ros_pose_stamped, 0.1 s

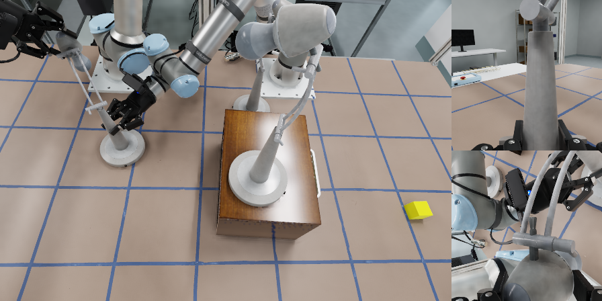R 257 -381 335, -26 62 -74, 37 -65 -67, 67. L 404 -300 140, 77 -63 -14, -63 -77 -1, 35. Camera 869 26 825, -50 6 -87, 1 100 7
right_pose: {position: {x: 0.2565, y: -0.3813, z: 0.3349}, orientation: {x: -0.906, y: -0.226, z: 0.053, w: 0.354}}
right_gripper: {position: 0.0669}
left_pose: {position: {x: 0.4042, y: -0.3003, z: 0.1403}, orientation: {x: 0.709, y: -0.256, z: 0.619, w: 0.219}}
left_gripper: {position: 0.0353}

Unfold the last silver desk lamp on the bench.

right_pose: {position: {x: 0.2660, y: -0.3763, z: 0.3518}, orientation: {x: -0.913, y: -0.201, z: 0.088, w: 0.344}}
right_gripper: {position: 0.0266}
left_pose: {position: {x: 0.4042, y: -0.3005, z: 0.1406}, orientation: {x: 0.709, y: -0.256, z: 0.619, w: 0.219}}
left_gripper: {position: 0.0004}
